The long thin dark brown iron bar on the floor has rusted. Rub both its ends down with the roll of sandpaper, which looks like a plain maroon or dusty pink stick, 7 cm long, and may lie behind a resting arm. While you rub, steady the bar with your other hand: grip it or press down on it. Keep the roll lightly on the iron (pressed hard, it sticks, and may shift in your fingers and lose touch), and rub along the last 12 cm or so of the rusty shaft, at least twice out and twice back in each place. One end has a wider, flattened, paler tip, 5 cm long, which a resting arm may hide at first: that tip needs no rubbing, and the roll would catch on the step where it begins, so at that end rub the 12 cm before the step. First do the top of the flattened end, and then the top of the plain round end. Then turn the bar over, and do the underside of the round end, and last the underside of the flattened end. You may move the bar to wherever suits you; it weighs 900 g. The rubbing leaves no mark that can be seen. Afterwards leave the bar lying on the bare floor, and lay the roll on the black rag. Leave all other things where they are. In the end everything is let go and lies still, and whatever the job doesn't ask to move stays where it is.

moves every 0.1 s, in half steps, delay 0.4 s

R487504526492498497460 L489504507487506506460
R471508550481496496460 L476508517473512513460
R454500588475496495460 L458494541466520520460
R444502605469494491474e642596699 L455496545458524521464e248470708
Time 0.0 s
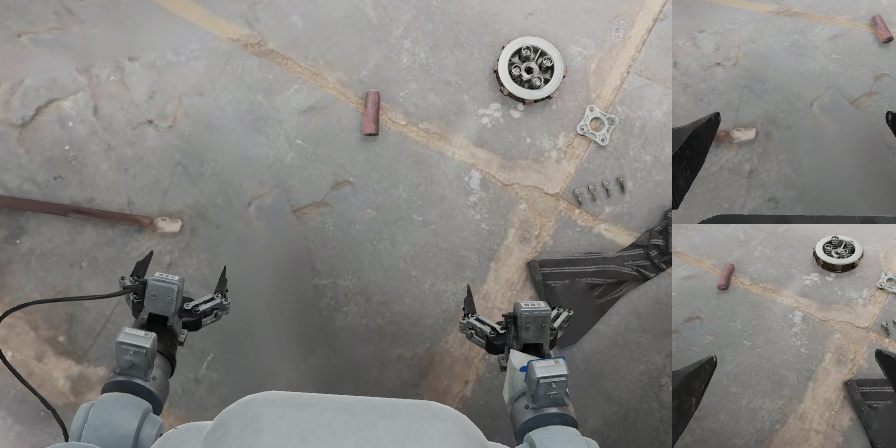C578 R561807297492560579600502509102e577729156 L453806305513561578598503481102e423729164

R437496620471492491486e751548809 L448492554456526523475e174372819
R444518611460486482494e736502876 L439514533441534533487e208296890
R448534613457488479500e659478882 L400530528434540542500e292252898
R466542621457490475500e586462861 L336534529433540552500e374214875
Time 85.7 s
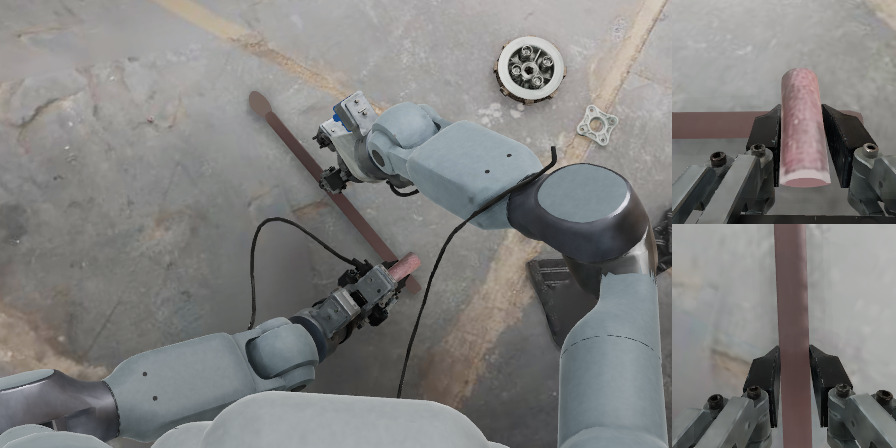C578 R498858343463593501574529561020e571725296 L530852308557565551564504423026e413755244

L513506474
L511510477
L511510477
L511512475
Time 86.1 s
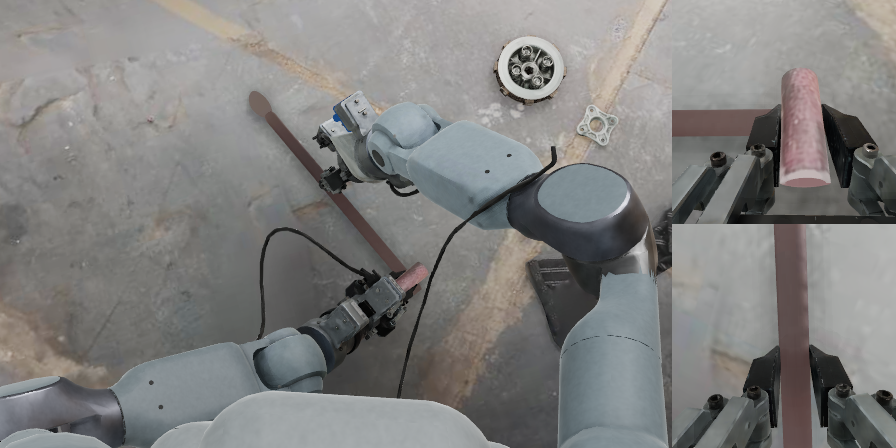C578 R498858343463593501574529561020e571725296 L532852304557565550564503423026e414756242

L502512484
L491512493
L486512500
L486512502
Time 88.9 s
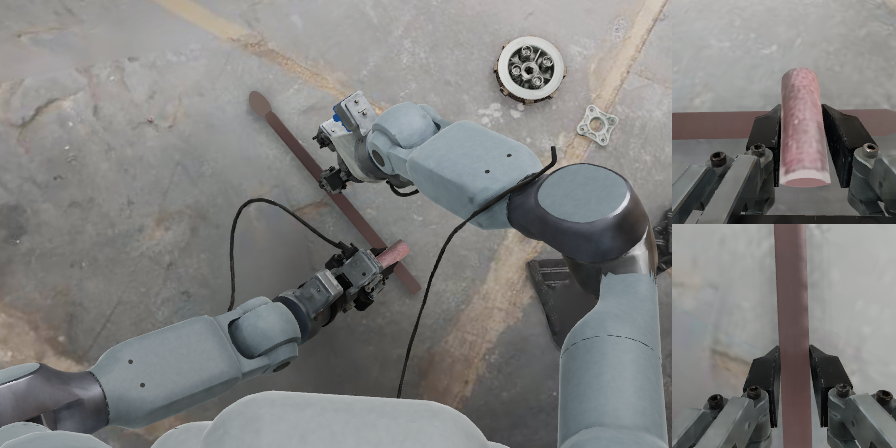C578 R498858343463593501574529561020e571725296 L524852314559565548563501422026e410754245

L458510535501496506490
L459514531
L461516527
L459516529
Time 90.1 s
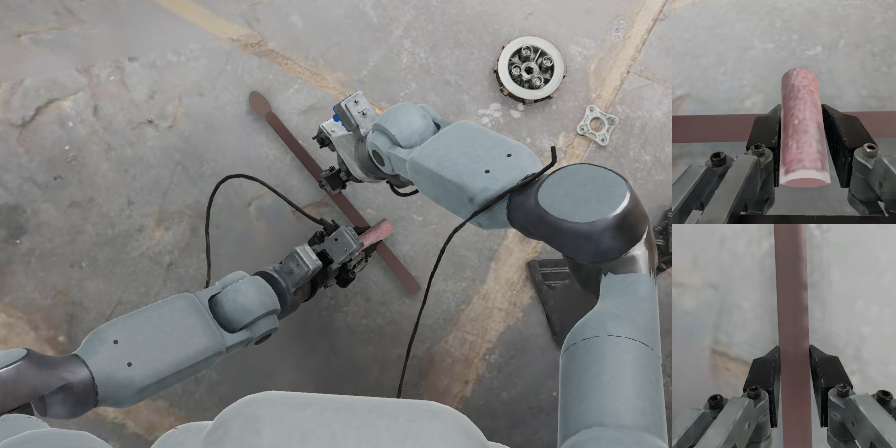C578 R498858343463593501574529561020e571725296 L518852322560564548562501422026e408752248

L503510477e506508481
L509510471
L512510466
L516508464
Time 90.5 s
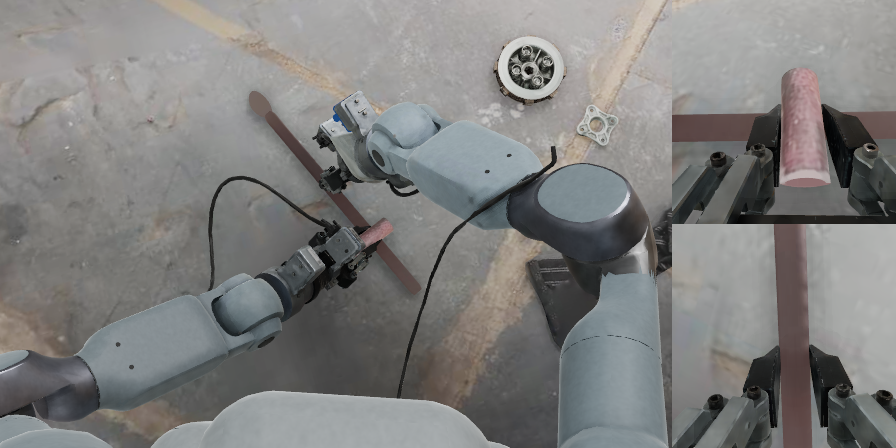C578 R498858343463593501574529561020e571725296 L518852322558565550563504422026e408752247

L518508464
L518508464
L516508466
L516512466
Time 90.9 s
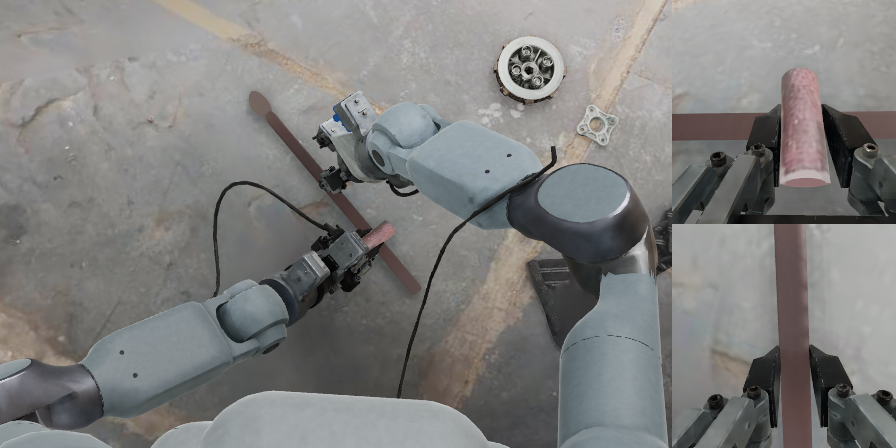C578 R498858343463593501574529561020e571725296 L519852321557565551564504423026e409753245

L516512466
L516510464
L516508464
L518508462
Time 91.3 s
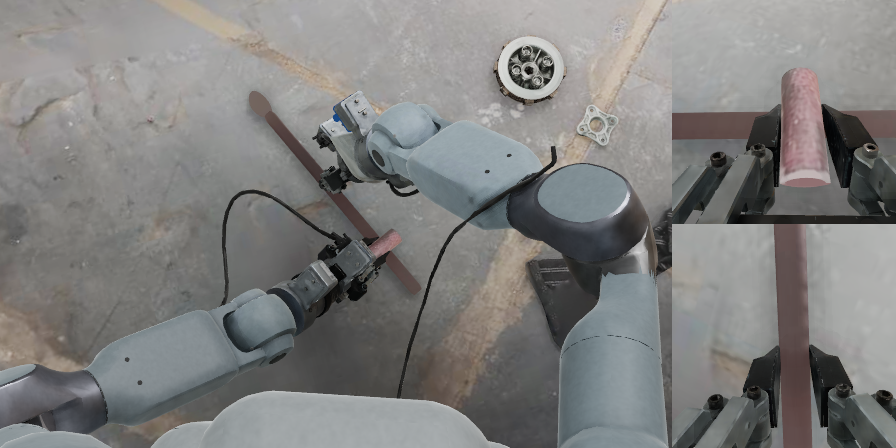C578 R498858343463593501574529561020e571725296 L522852317557565550564504423026e410754244

L518508464
L516506466
L518504464
L516504466
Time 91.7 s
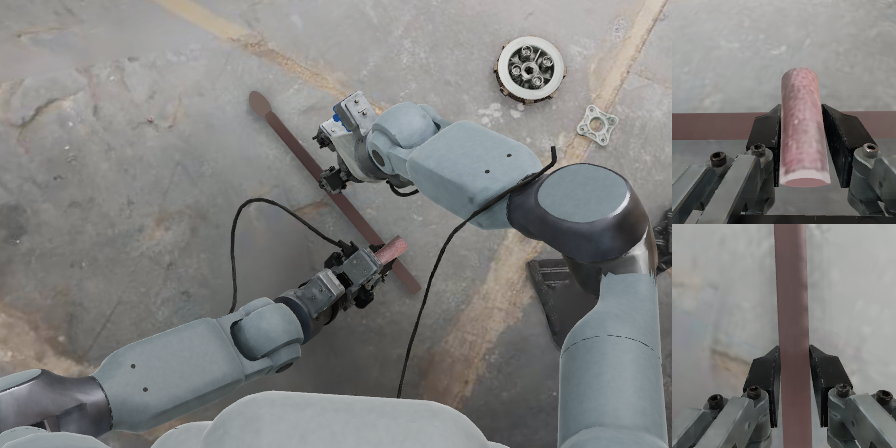C578 R498858343463593501574529561020e571725296 L524852315557565550564504423026e411755243

L517504470
L515504472
L515504472
L515504472
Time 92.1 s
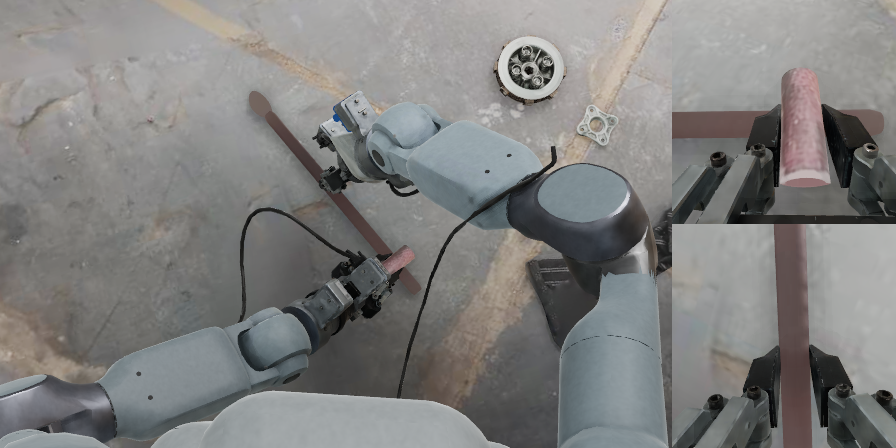C578 R498858343463593501574529561020e571725296 L527852311557565550564503423026e412755242

L515506472
L515506472
L515506474
L513506474
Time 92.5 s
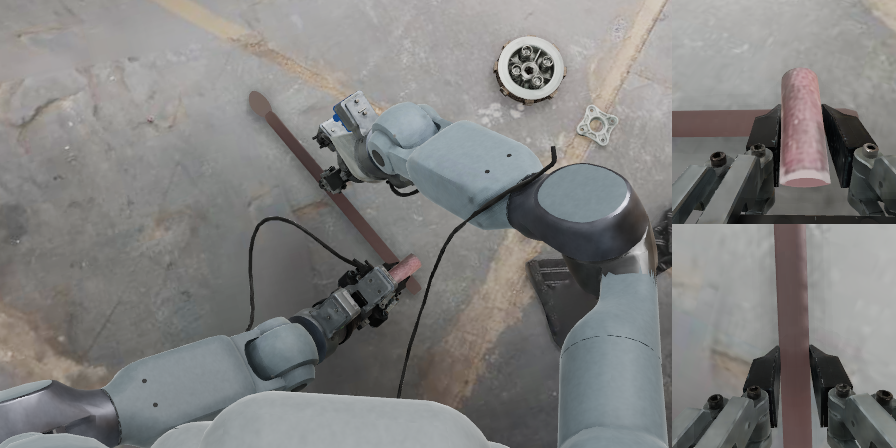C578 R498858343463593501574529561020e571725296 L530852307557566550564503423026e413756240

L513508472e510506481
L511512473e512506481
L511512473
L509510475
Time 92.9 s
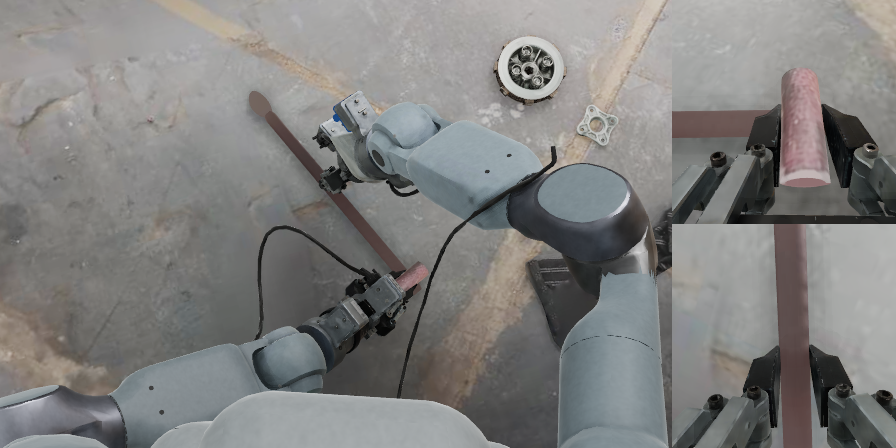C578 R498858343463593501574529561020e571725296 L533852304557565550563503423026e415757239

L502510484
L493510493
L486510502
L486510502
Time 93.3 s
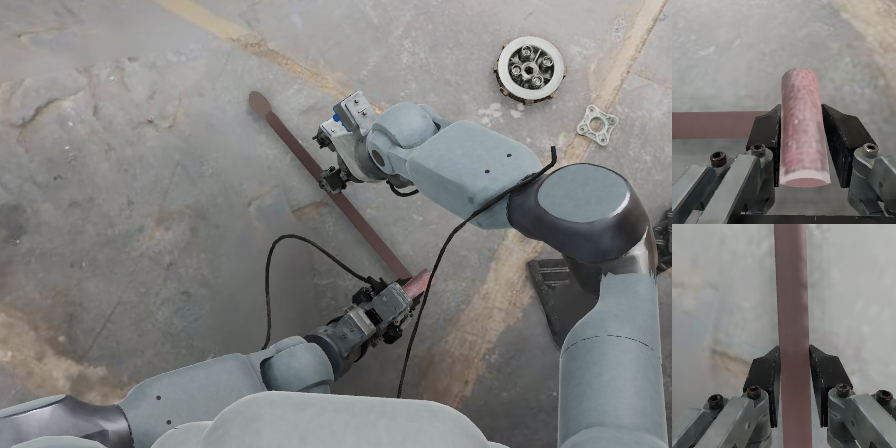C578 R498858343463593501574529561020e571725296 L535852302557565550564503423026e417758237

L481510508
L475510513
L472510519
L468510524
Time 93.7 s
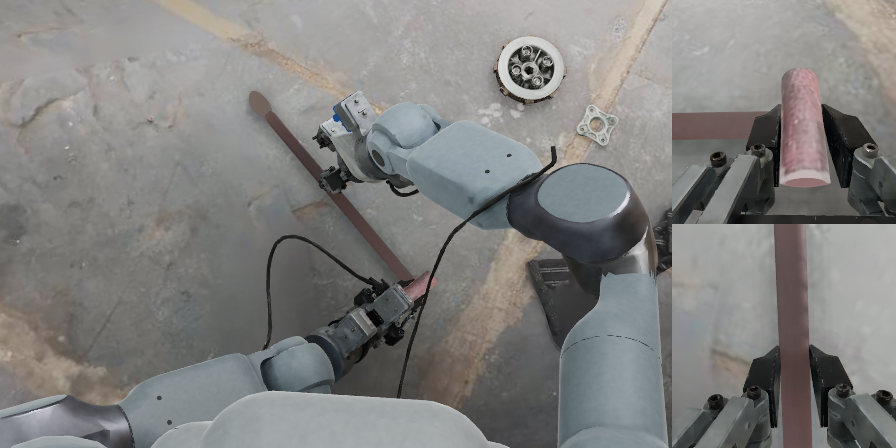C578 R498858343463593501574529561020e571725296 L536852301558565549563502422026e417758237

L463510528
L461514531
L465514528
L463514530
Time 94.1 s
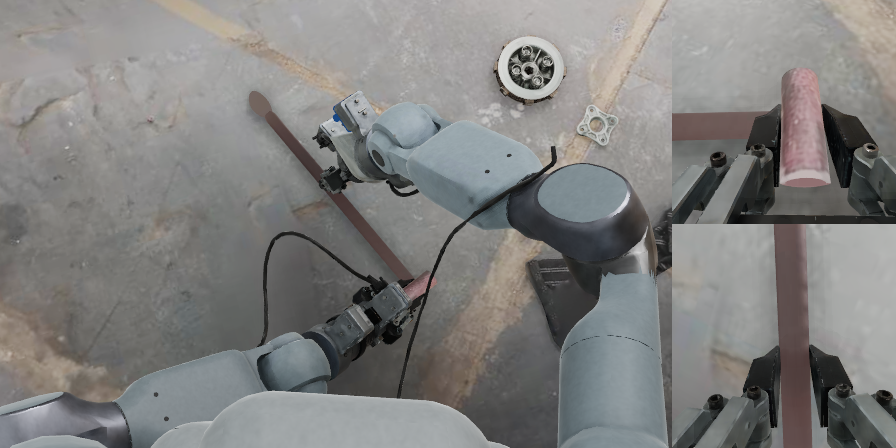C578 R498858343463593501574529561020e571725296 L535852301559565548562501421026e416758238

L459514533500496504490
L459516531501496506490
L459514529501496506490
L457514531501496506490
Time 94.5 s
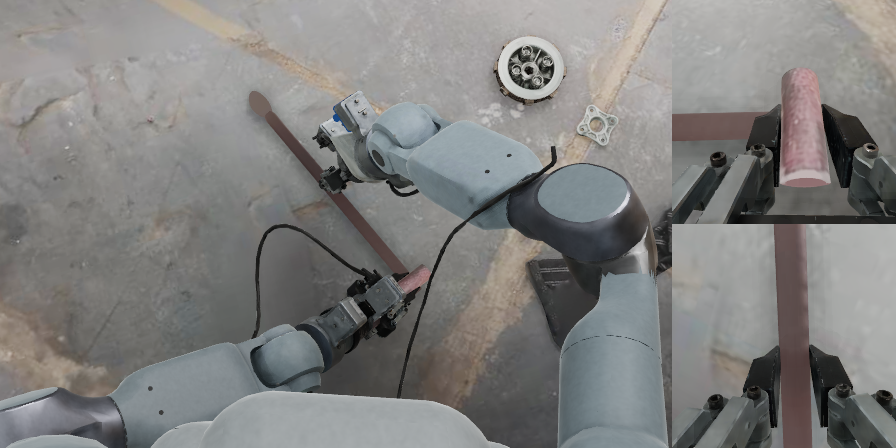C578 R498858343463593501574529561020e571725296 L533852304560565547562501421026e415757239

L457514533501496506490
L457516533501496506490
L459514531501496506490
L457512533501496506490
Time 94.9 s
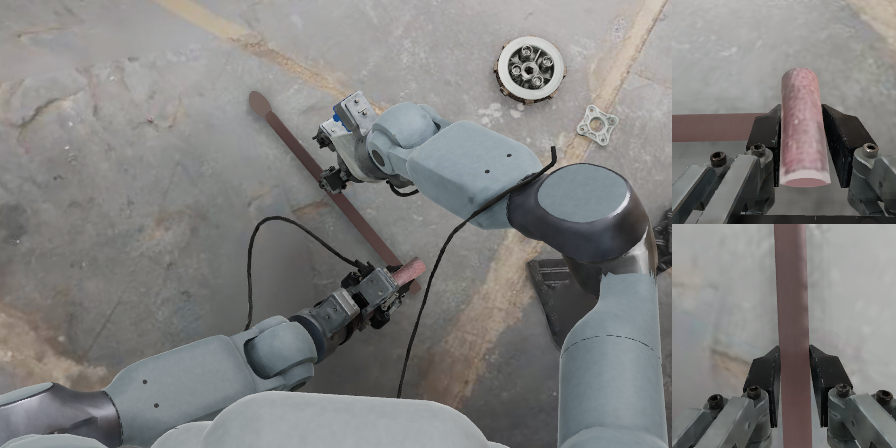C578 R498858343463593501574529561020e571725296 L531852307560564548562500421026e414756240

L457512531501496506490
L457512531501496506490
L461512529501496506490
L461512529501498506490
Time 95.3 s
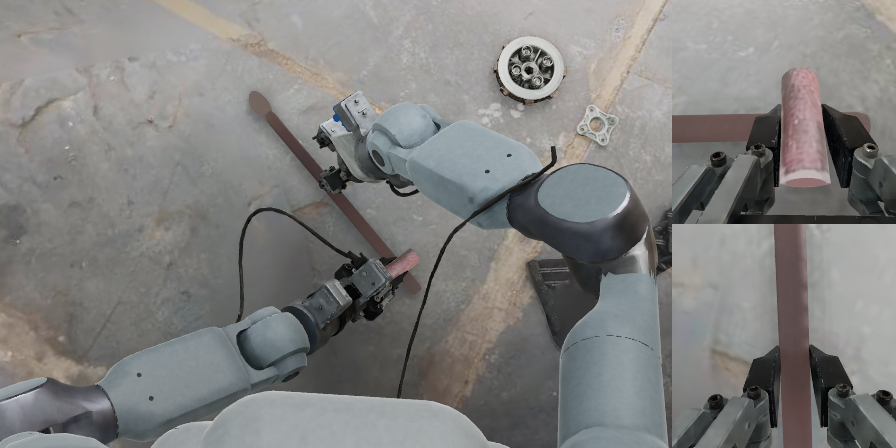C578 R498858343463593501574529561020e571725296 L528852310560564548562500422026e412756241

L461510529
L459510531501496506490
L461514529500496504490e496498498
L463516526
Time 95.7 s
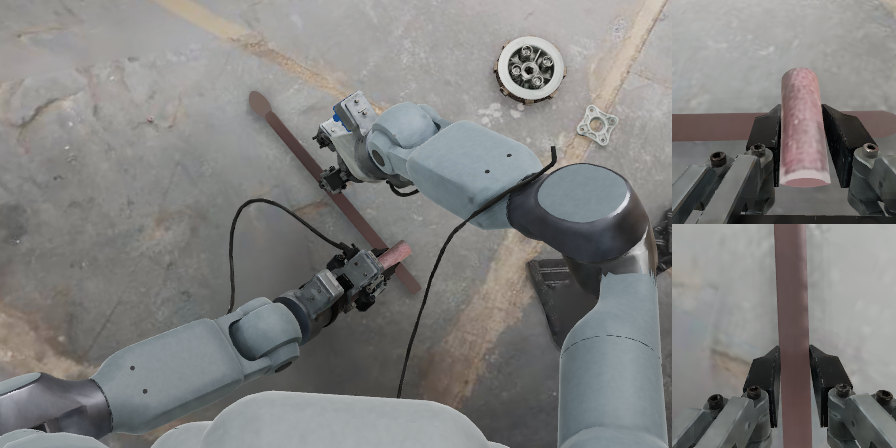C578 R498858343463593501574529561020e571725296 L525852314560564548562501422026e411755242

L463520524500496504490
L461520525499496506490
L457516529499496508490
L455512531501496508490
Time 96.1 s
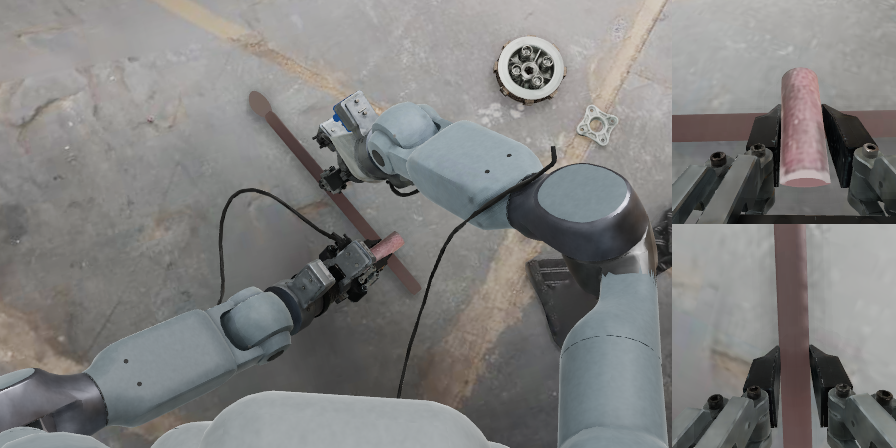C578 R498858343463593501574529561020e571725296 L522852317560564548562501422026e410754243

L453510532501496508490
L459510527499496506490
L466508522499496506490
L470508520501496506490
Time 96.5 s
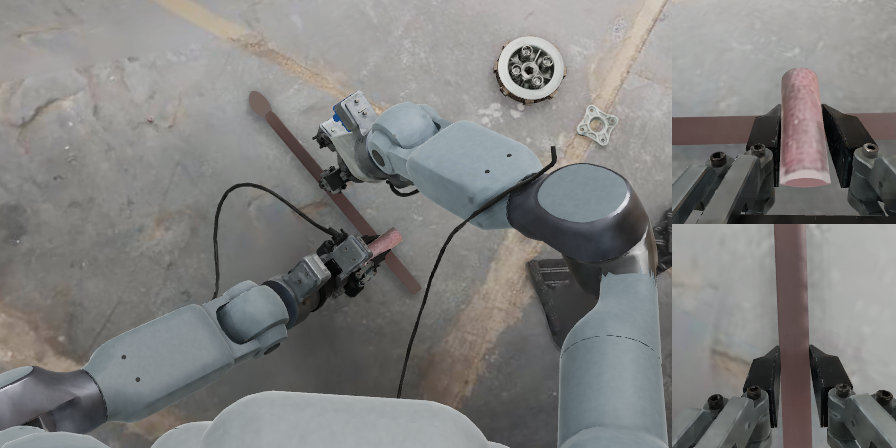C578 R498858343463593501574529561020e571725296 L521852319560564548562500421026e410754244

L472508517
L472508515
L474508515
L477510511
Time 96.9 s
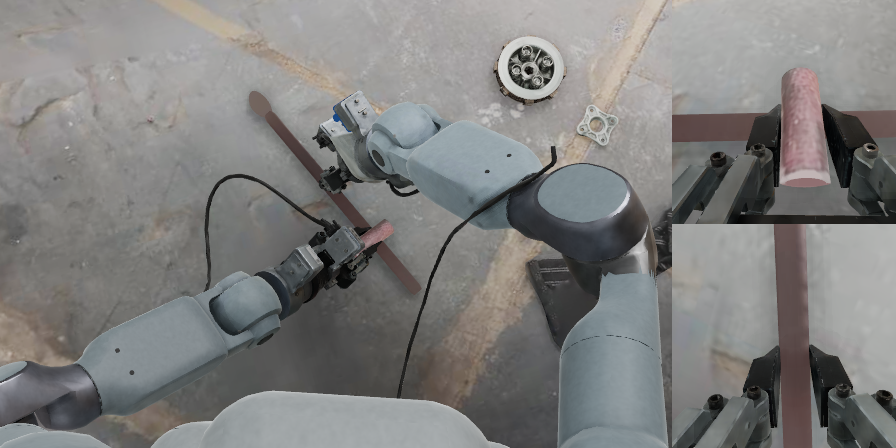C578 R498858343463593501574529561020e571725296 L518852322559565548562501422026e409753245

L479510510
L500500500500500500490
hold
hold
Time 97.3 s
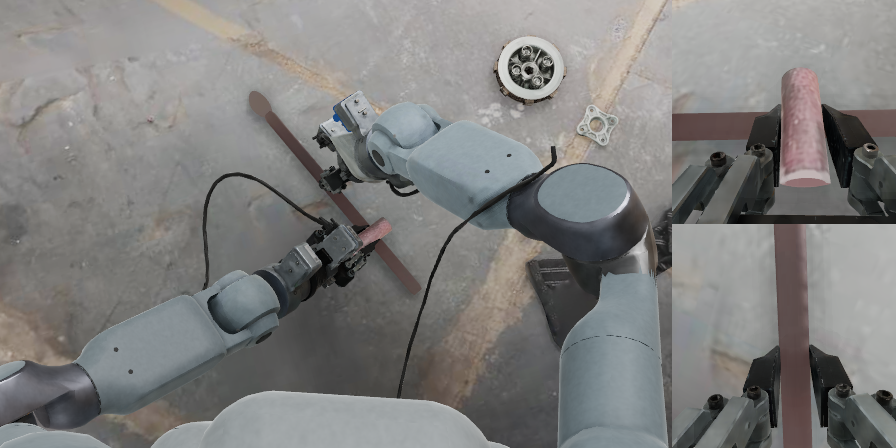C578 R498858343463593501574529561020e571725296 L517852323559565548562501422026e408752245

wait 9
L479484492
L462468484
L429474496
L413482512502498500490
L401492546
L417494562502500498490
L425492587506498495490
L421498598e502496520
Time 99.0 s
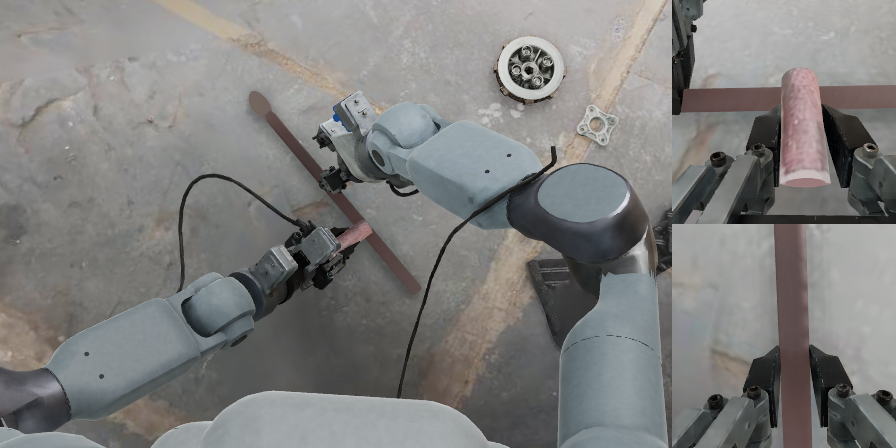C578 R498858343463593501574529561020e571725296 L503849323558565549563503422026e400747243

L457498602e524510532
L488494610
L517494593
L514502571
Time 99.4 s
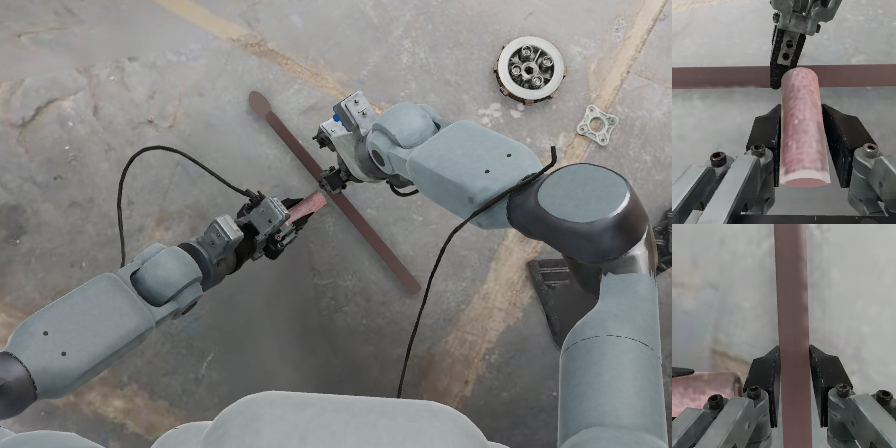C578 R498858343463593501574529561020e571725296 L489848334559564550563502423026e396744246

L510512533
L505516511
L502512498
L504502498
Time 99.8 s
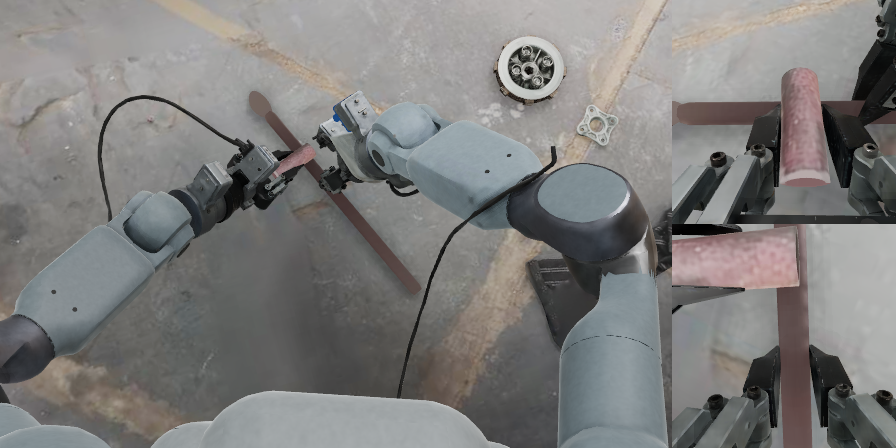C578 R498858343463593501574529561020e571725296 L487848353559563551564503423026e401746254

L506496501
L508496501
L506496499
L508498499
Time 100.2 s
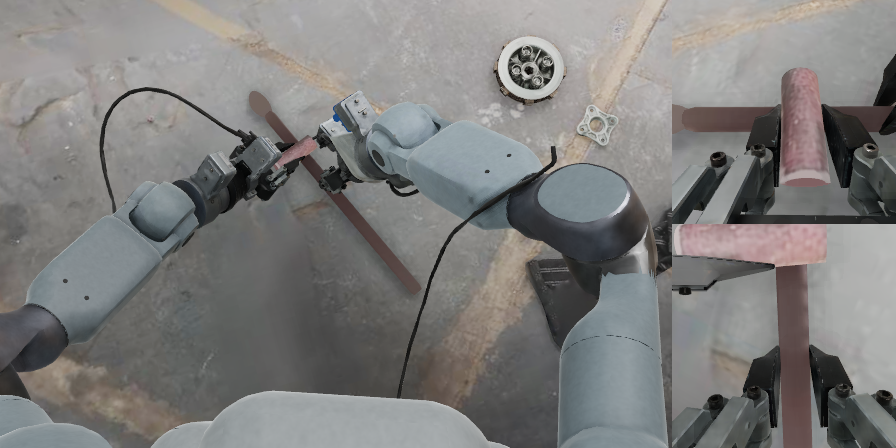C578 R498858343463593501574529561020e571725296 L487851356558564551564503423026e405747256

L508498499
L508498499
L508496499
L508496499
L506496499
L506496499
L506496499
L504498500
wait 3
L500506504502502498490
L499516506
L487520512
L483516512
L482510516
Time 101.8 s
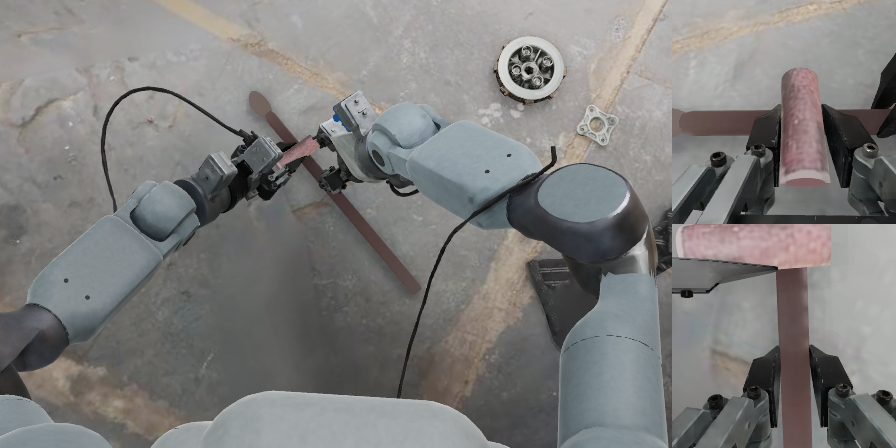C578 R498858343463593501574529561020e571725296 L488850356559563551564503423026e405747257

L478512517
L474510517
L470506518
L468504520
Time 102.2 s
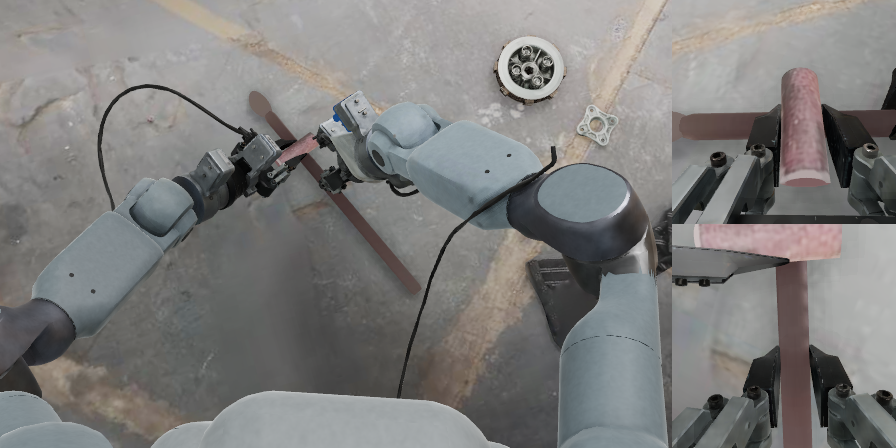C578 R498858343463593501574529561020e571725296 L488852358560562550563502422026e408748258

L468504520
L470504520
L472508519
L472510519
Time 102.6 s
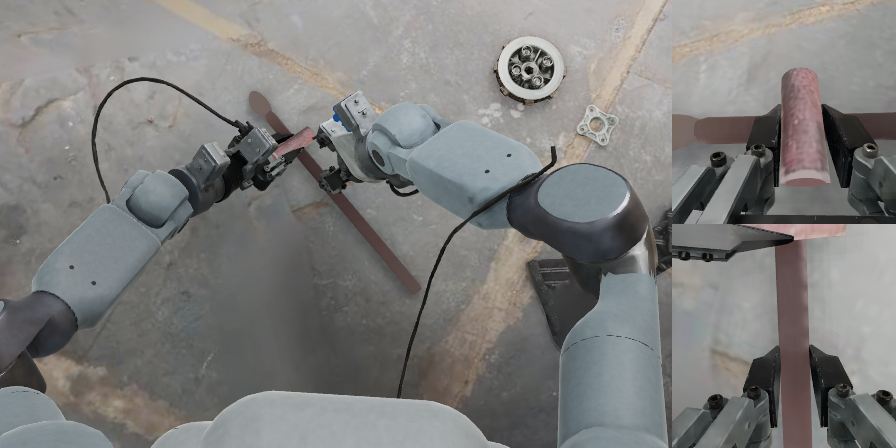C578 R498858343463593501574529561020e571725296 L486852360561562550562502422026e409748260

L474508517
L472508517
L470506518
L468506520
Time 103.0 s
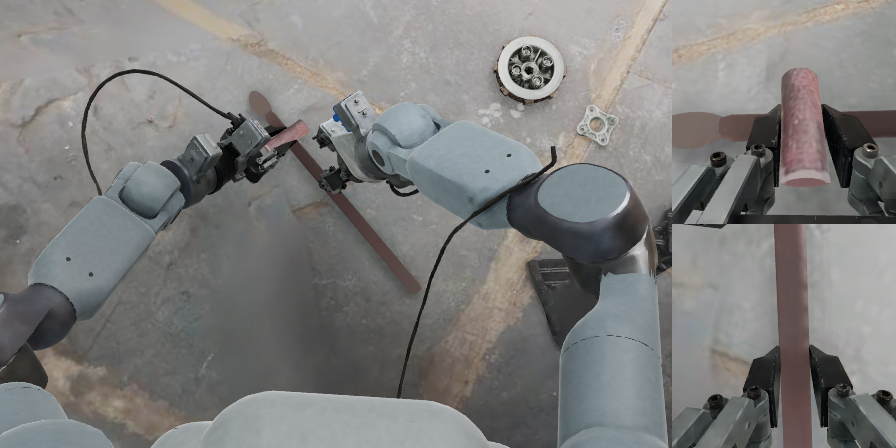C578 R498858343463593501574529561020e571725296 L483852364561561550562502421026e409747262

L468504520
L470508520
L472508519
L472508519
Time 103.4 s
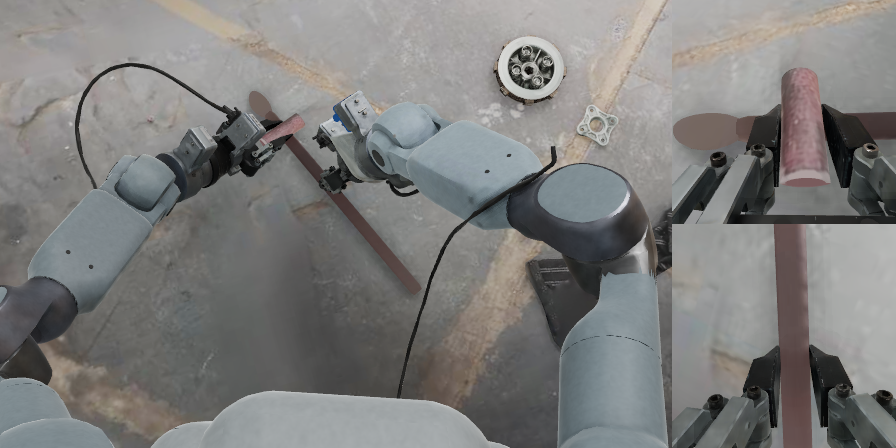C578 R498858343463593501574529561020e571725296 L481852366561562550562502422026e410747264

L468506520
L466506520
L468506520
L474510517
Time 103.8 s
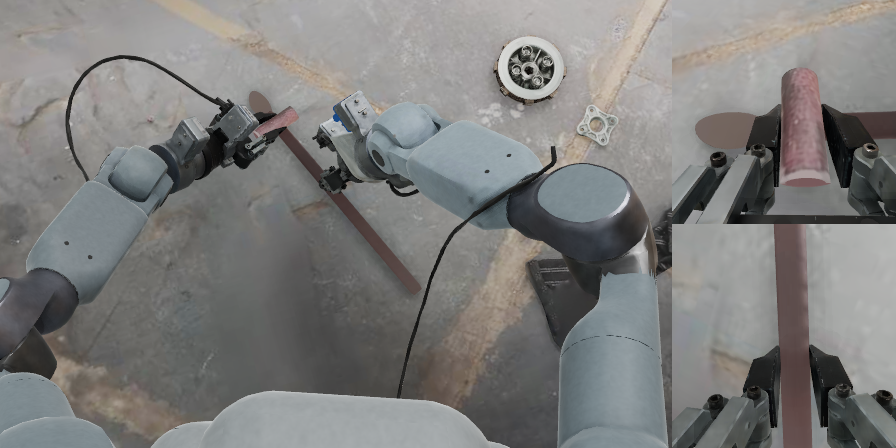C578 R498858343463593501574529561020e571725296 L479852369561561550562502421026e411747266

L483514506
L491516495
L499514488
L499512488
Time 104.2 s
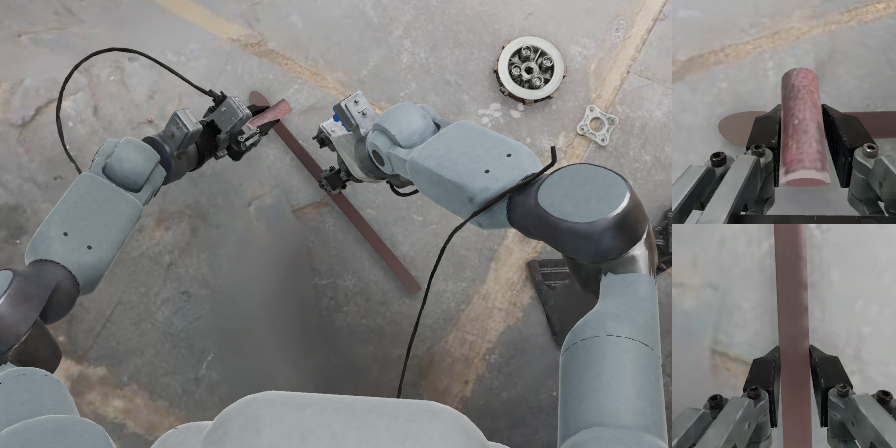C578 R498858343463593501574529561020e571725296 L476852372561562550562502422026e413746268

L504510481
L507510475
L513510470
L513510470
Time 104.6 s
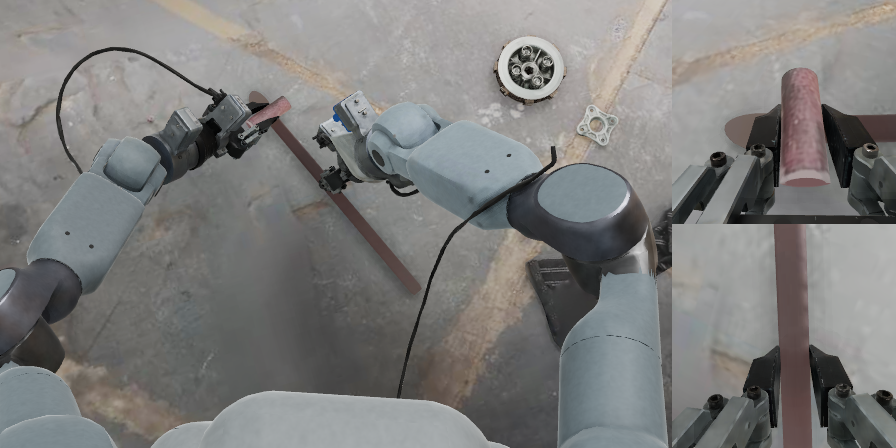C578 R498858343463593501574529561020e571725296 L476852373560561551563503422026e413746268

L513510470
L511512471
L511514473
L511514471e502510482
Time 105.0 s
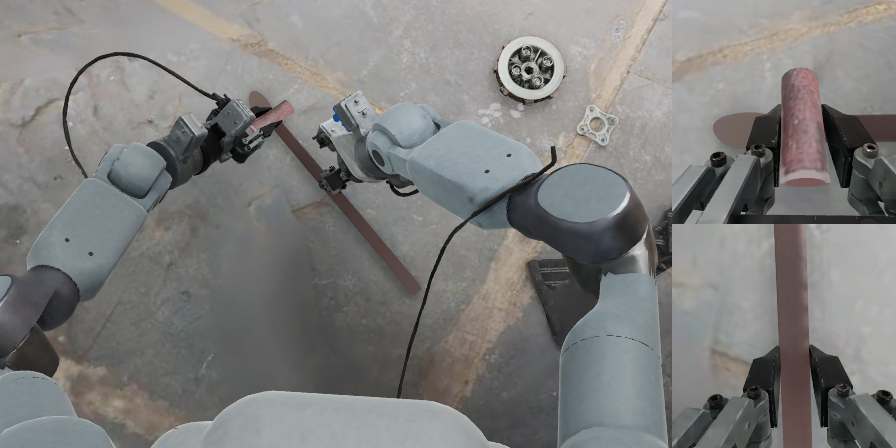C578 R498858343463593501574529561020e571725296 L478852371559562552564503423026e412747266

L514514468
L514512468
L516512466
L514510468
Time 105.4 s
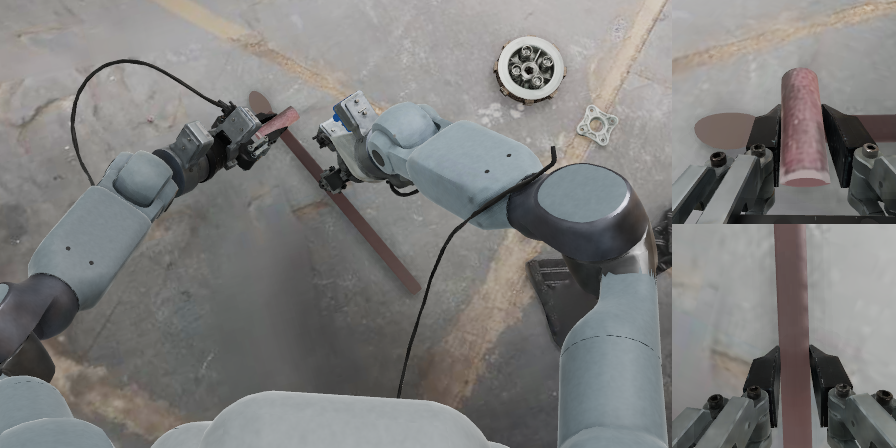C578 R498858343463593501574529561020e571725296 L480852368559561552564504423026e411747264

L512510468
L513510470
L511512471
L513510470
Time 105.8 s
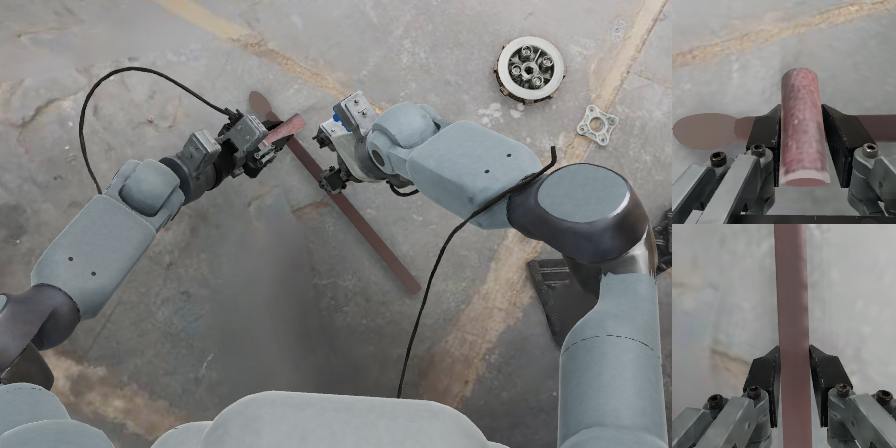C578 R498858343463593501574529561020e571725296 L483852365559561552564503423026e410748261

L513510470
L513510470
L511508473
L511512473
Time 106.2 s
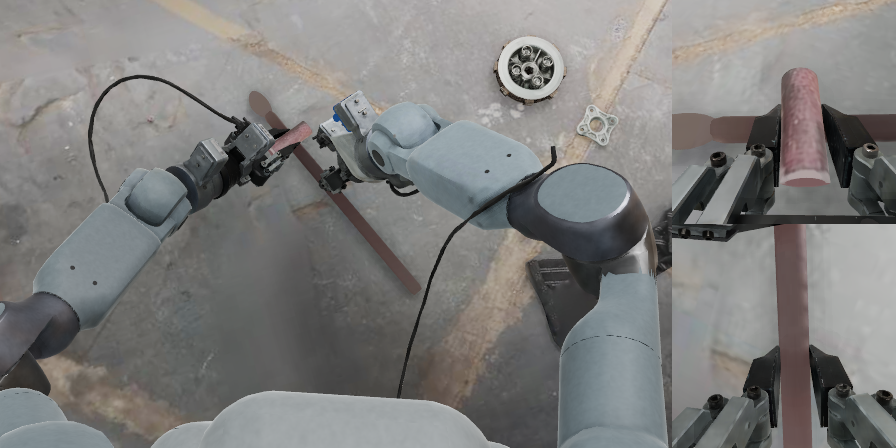C578 R498858343463593501574529561020e571725296 L485852362559561552564503423026e409749259

L511512473
L511512471
L512512468
L512512468
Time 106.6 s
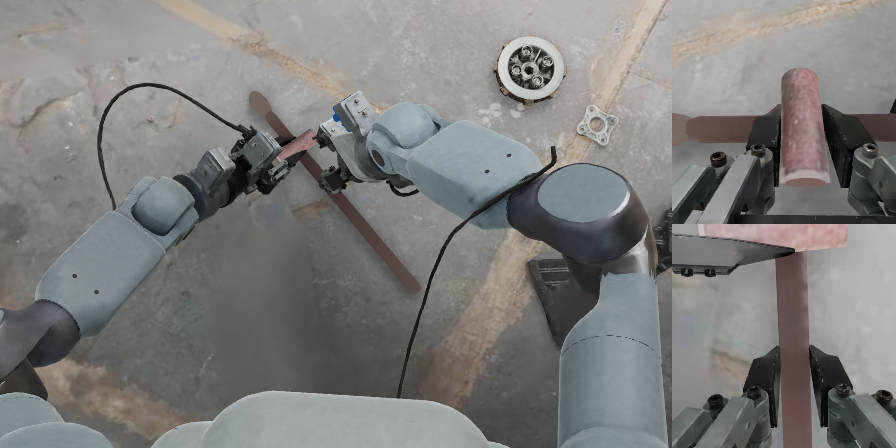C578 R498858343463593501574529561020e571725296 L488852359559562552564503423026e409749257

L512512468
L512514468
L510516469
L512516466
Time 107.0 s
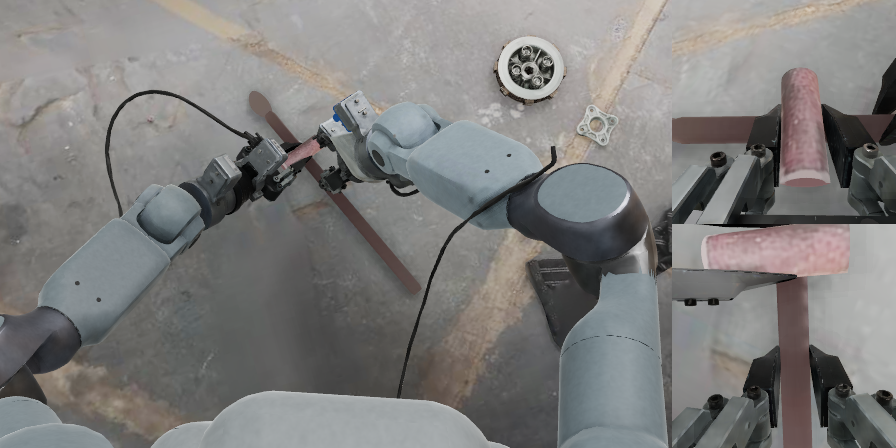C578 R498858343463593501574529561020e571725296 L490852356559561552564503423026e408750256

L514516464
L516516462
L505512473
L494512485
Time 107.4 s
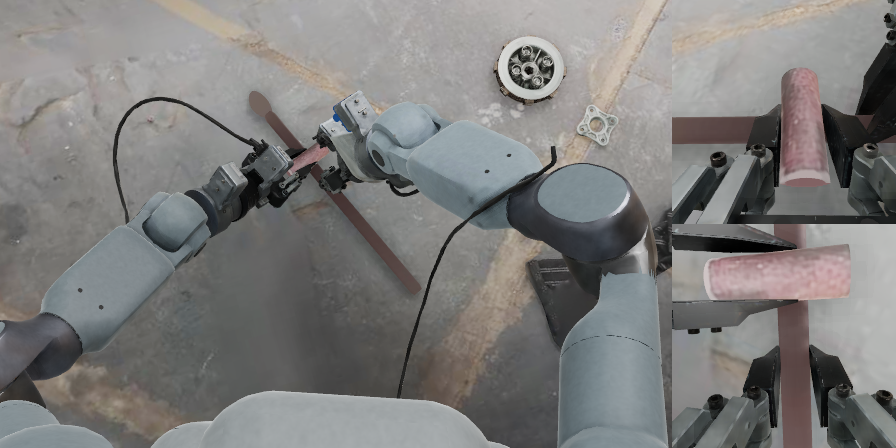C578 R498858343463593501574529561020e571725296 L492852354559561553564504423026e408750254

L485514494
L484514498
L478514503
L475514509
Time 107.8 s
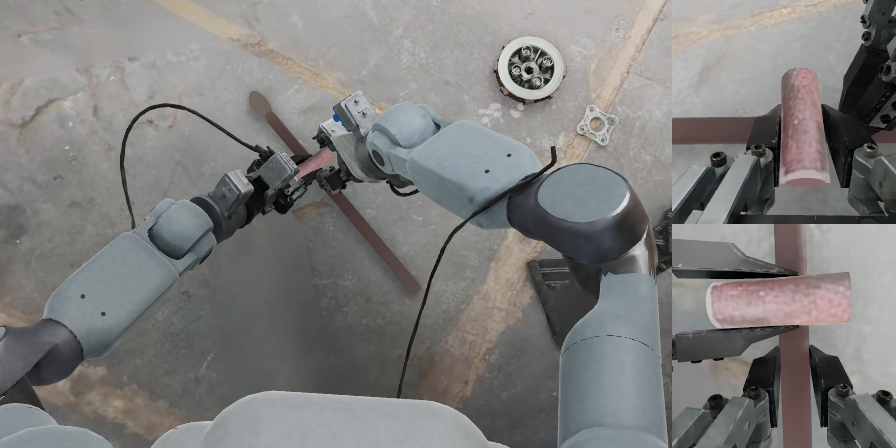C578 R498858343463593501574529561020e571725296 L494852351560561552564503423026e408750253

L470514516
L464512520
L458512523
L461510525
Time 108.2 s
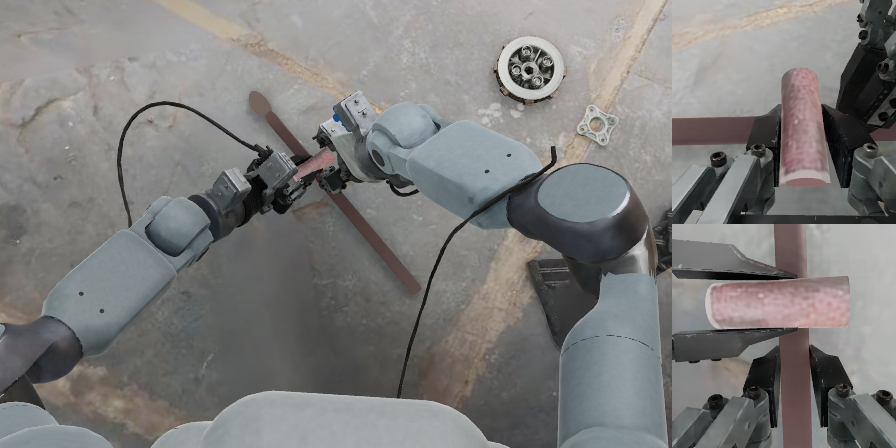C578 R498858343463593501574529561020e571725296 L494852351561561550562502422026e408750254

L462514522
L464514520
L462510522
L457510527498494504490
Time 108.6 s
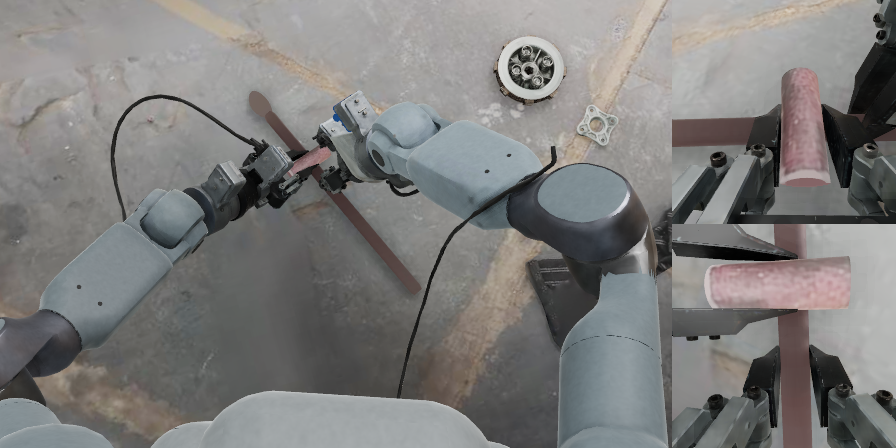C578 R498858343463593501574529561020e571725296 L492852354562561550562502421026e408750255

L459508529
L464512520
L470512518
L466508522
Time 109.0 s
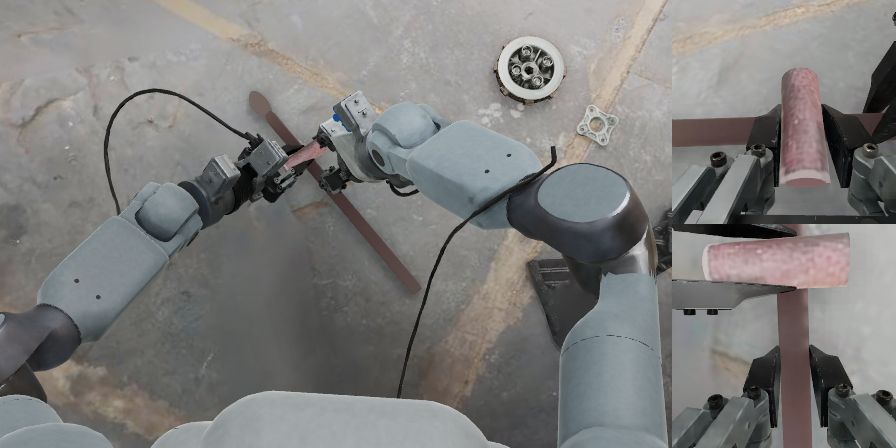C578 R498858343463593501574529561020e571725296 L490852356562561550562502421026e409749257

L465504524
L464506522e504502504
L468506520e506502503
L474508517
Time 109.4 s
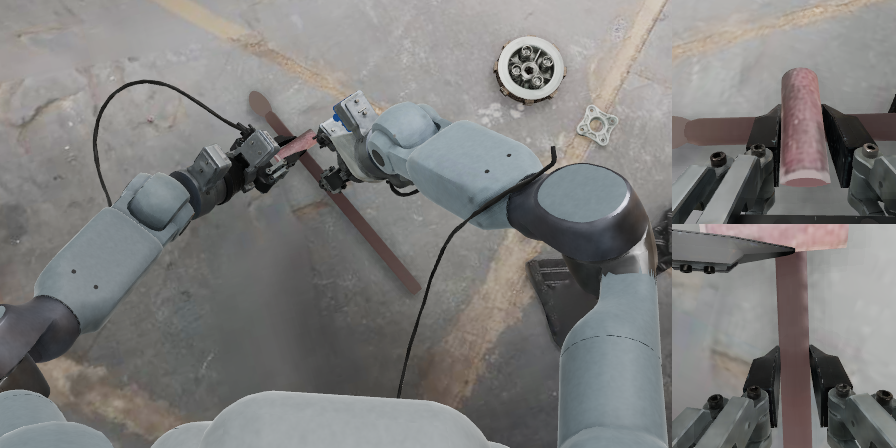C578 R498858343463593501574529561020e571725296 L487852360562561550562502421026e409749259

L476512515
L474510517
L470508518
L468506520
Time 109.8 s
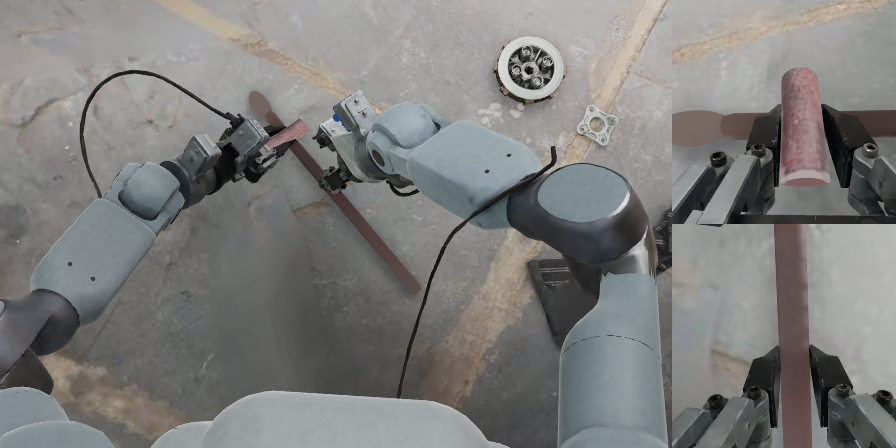C578 R498858343463593501574529561020e571725296 L483852363561561550562502422026e410749260

L466506520
L470510520
L472510517
L470510520
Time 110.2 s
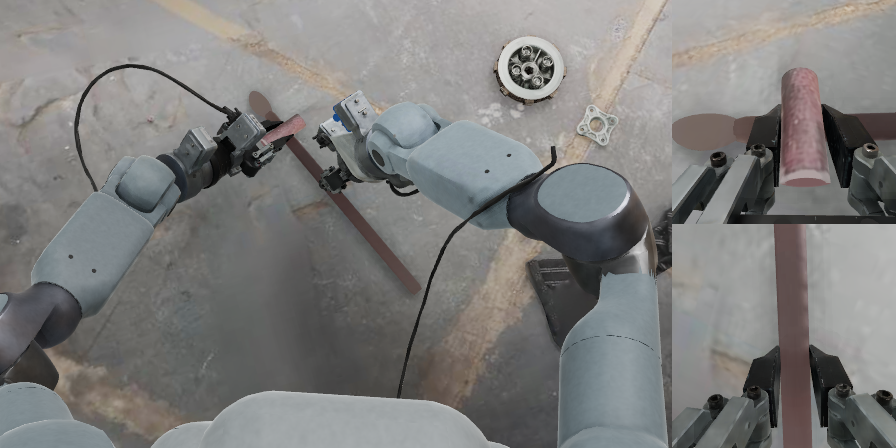C578 R498858343463593501574529561020e571725296 L482852366561561550562502422026e412749262

L468508520
L466508520
L466510518
L470510518
